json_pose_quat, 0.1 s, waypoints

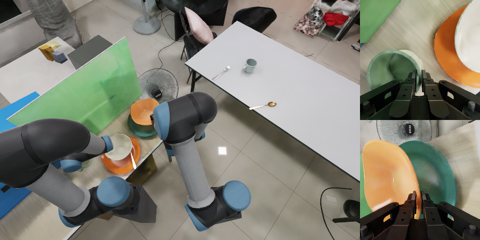R 457 156 103, 50 37 -78, -63 -46 -62, 7. L 218 510 119, -1 0 -100, 11 -99 0, 8. Camera -143 -17 1229, 49 1 -87, 3 -100 1
{"right": {"position": [0.457, 0.156, 0.103], "rotation": [0.294, -0.842, 0.426, -0.150], "gripper": 0.007}, "left": {"position": [0.218, 0.510, 0.119], "rotation": [0.002, -0.999, -0.054, 0.003], "gripper": 0.008}}

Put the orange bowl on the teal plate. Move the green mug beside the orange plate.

{"right": {"position": [0.443, 0.167, 0.107], "rotation": [0.298, -0.848, 0.412, -0.148], "gripper": 0.000}, "left": {"rotation": [0.001, -0.999, -0.053, 0.002], "gripper": 0.000}}
